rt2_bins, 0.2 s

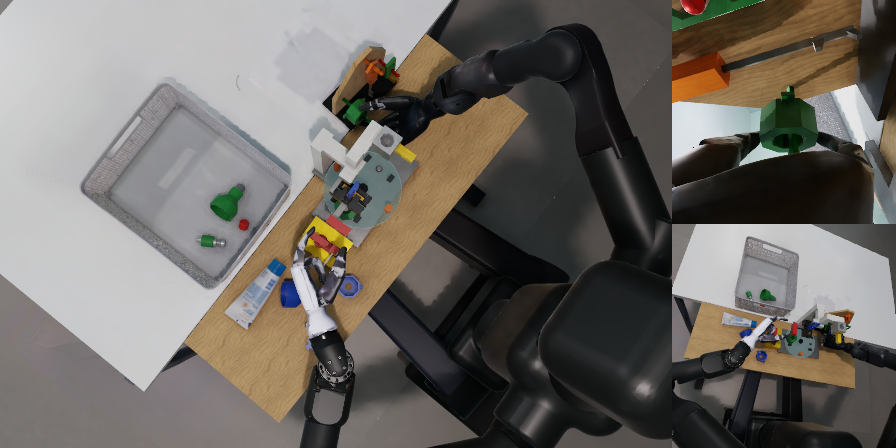R 524 -180 86, 92 38 1, -10 28 -95, 45, tips -30 90 162, -35 152 177, -32 94 110, -52 98 108, -68 101 103. L 416 78 194, 0 -100 9, 100 0 0, 56, tips -7 103 161, -6 180 165, 9 105 109, 27 109 111, 48 115 108. Camera 356 140 1351, 6 -8 -99, -81 -59 0

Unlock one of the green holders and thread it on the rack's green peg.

0 132 128 127 128 128 128 255 128 128 128 128 128 128 128 128 128 128 128 128 128 128 128 128 128 128 128 128 128 3 128 128 128 128 128 128 128 128 128 128 128 128 128 128 128
